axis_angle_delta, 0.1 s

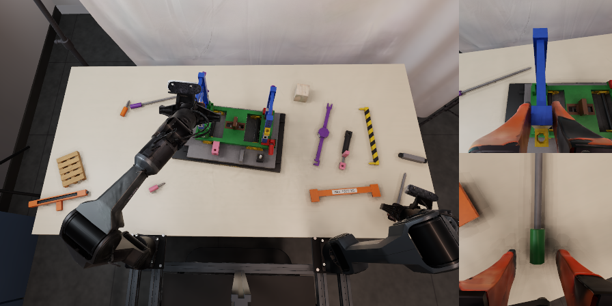R 121 -530 33, 19 -11 -98, -40 -92 3, 45. L 395 121 273, 70 -8 -71, -13 -99 -2, 18. Camera 2 -3 980, 33 3 -94, 2 -100 -3

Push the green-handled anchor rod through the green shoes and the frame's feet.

right position: 0.3 -0.3 -1.7; rotation: 0.65 0.33 0.69 0.2; gripper: 4.5
left position: 0.0 0.0 0.0; rotation: -0.89 0.44 -0.13 0.1; gripper: 0.0
